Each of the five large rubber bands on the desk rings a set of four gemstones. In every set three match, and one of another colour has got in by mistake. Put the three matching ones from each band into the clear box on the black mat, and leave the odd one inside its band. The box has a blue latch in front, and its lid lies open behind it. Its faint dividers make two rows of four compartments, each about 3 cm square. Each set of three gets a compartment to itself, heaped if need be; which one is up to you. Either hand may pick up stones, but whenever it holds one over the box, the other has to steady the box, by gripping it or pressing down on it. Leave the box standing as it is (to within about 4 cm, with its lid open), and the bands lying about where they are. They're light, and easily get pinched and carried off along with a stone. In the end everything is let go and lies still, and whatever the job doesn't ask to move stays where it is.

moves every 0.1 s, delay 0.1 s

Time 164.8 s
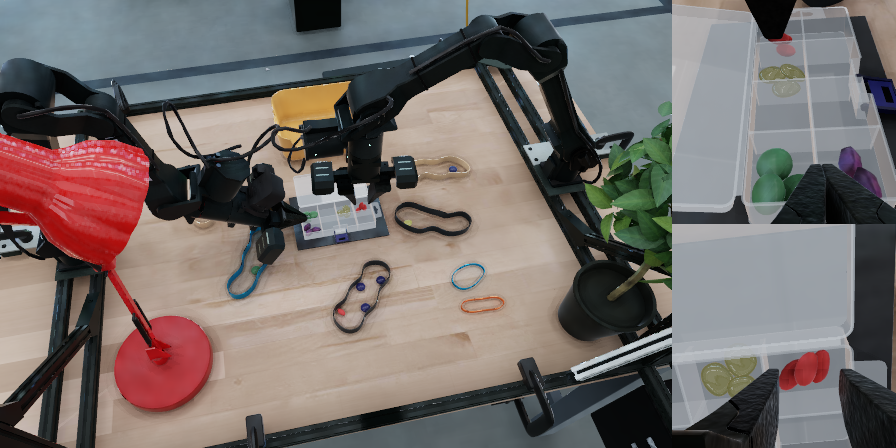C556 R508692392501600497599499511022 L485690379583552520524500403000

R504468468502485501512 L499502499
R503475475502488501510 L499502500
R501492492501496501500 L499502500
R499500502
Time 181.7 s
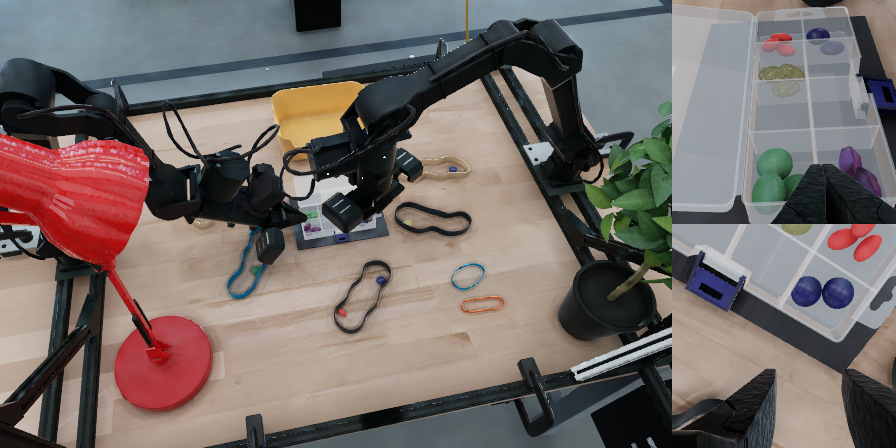C556 R512684377503600498572499570025 L485690379583552520524500403000

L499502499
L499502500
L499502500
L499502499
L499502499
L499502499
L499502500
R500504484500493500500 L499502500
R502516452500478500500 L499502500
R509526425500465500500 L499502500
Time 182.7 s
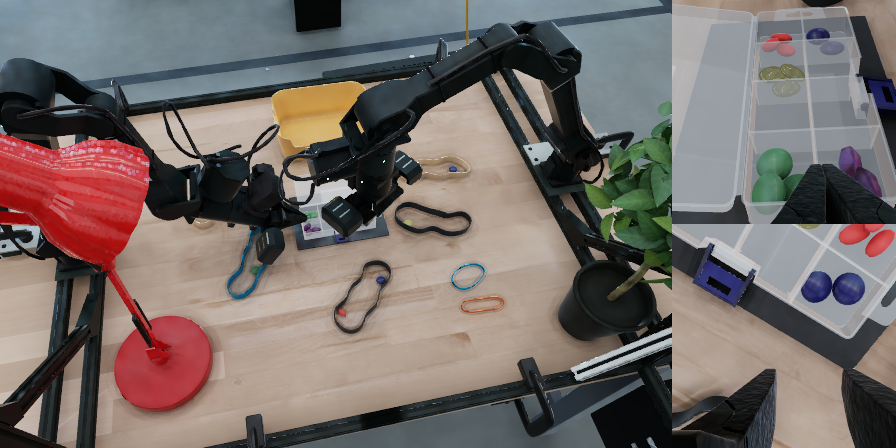C556 R512685372502600499567499574025 L485690379583552520524500403000

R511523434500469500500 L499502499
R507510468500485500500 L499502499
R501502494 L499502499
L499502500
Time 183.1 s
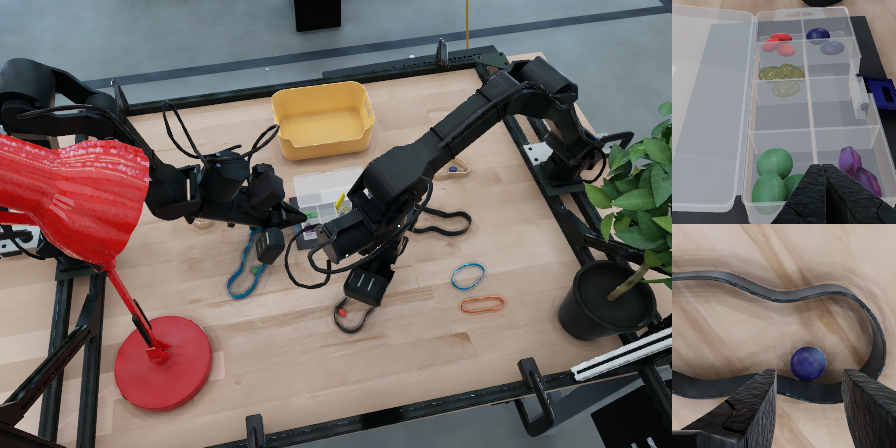C556 R515692352503600499539500592025 L485690379583552520524500403000

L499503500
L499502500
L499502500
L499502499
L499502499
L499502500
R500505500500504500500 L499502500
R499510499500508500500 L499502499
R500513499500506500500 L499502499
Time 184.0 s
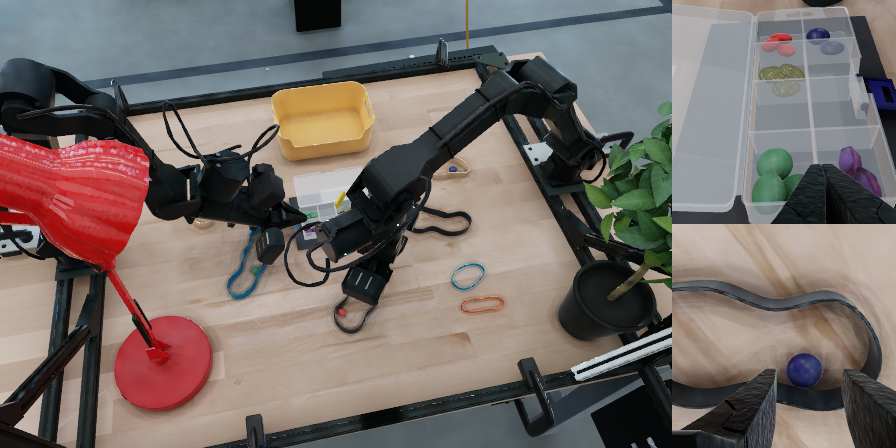C556 R515693352503600499543500590025 L485690379583552520524500403000

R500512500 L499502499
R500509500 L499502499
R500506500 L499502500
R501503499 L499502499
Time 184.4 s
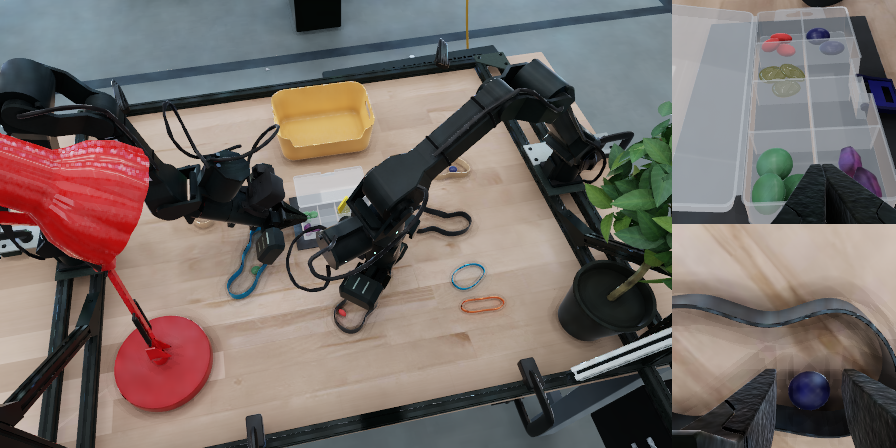C556 R515697352503600499546500589025 L485690379583552520524500403000

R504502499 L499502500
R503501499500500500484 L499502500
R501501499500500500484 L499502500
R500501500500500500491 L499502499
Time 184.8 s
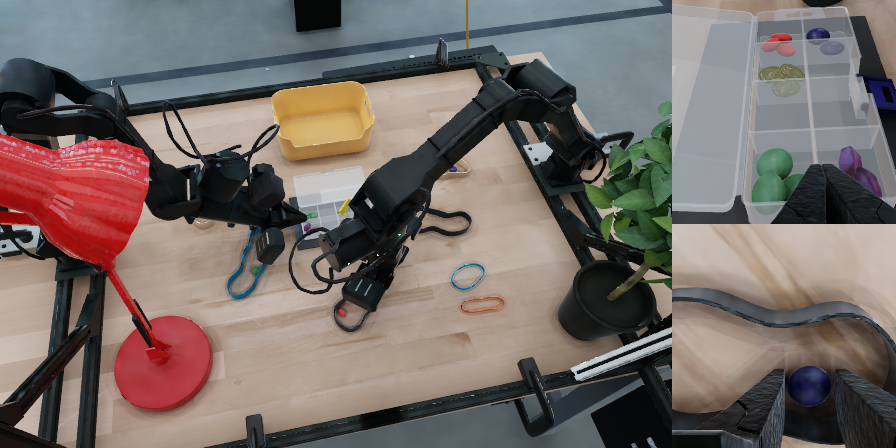C556 R516698351503600499546500589017 L485690379583552520524500403000

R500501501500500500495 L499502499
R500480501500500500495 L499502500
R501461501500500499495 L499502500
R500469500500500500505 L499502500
